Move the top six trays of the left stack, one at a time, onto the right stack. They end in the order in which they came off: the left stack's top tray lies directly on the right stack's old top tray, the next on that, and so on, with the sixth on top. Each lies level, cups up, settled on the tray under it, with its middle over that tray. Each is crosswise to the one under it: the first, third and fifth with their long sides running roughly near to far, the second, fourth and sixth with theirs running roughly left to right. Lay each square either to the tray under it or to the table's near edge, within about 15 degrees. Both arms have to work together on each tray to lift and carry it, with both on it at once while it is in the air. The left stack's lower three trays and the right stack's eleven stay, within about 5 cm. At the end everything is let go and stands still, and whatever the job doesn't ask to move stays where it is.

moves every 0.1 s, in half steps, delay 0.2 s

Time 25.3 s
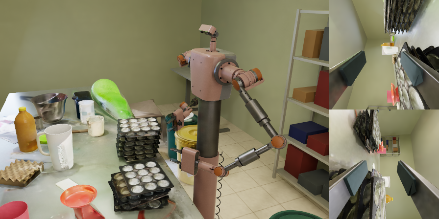C520 R511702711444507417492400497050e592681844 L513705621420499560498600499059e643662572

R487500406501498496500 L511508362499494497505
R474500389500498494506 L510510384
R465504379500498494505 L507512409498496499500
R461504378501498496505 L506510430498496499505e484504498
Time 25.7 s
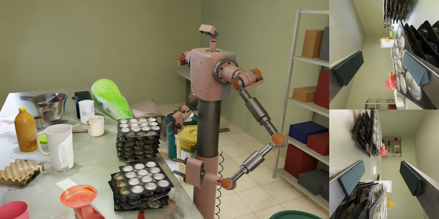C520 R508703693445511417488401495062e581688831 L516707591418500557499600499068e640655565

R460504375502498494500 L504512440498498499505
R459502377500498494506 L503510444
R458502379499498496505 L504510446500496500500
R467502401501498496500e439490410 L502508458
